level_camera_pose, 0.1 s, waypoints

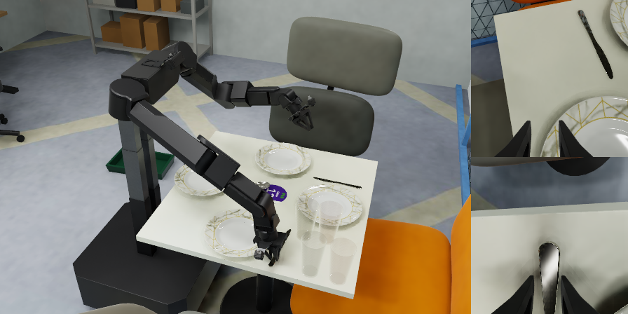R 133 1206 1149, 20 98 -8, -88 22 43, 22. L 331 1073 1801, 60 67 -43, -57 -1 -82, 22. Camera 1221, 0 56 83, 100 0 0
R533802537520598492412522543022 L583768700560567457443499418022

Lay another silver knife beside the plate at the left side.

R533800537520598492412522543023 L583768700561567458443500417022
